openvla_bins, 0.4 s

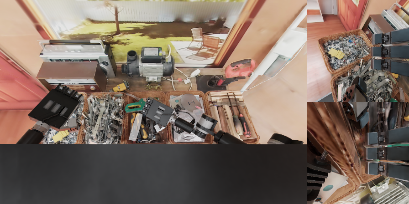R 12 76 900, 23 7 97, 40 90 -16, 17, tips -111 -69 128, -92 -90 121, -68 -108 122, -47 -128 116. L -354 64 648, -39 46 80, -34 -88 34, 41, tips -112 65 131, -107 111 130, -84 131 131, -61 150 124. Base. Head 0 63. Camera 864, 1 -45 -89

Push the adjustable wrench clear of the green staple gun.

129 129 131 127 128 128 35 128 128 128 128 128 128 128 128 128 128 128 128 128 128 128 128 128 128 90 128 128 128 128 128 128 128 128 128 128 128 128 128 128 128 128 128
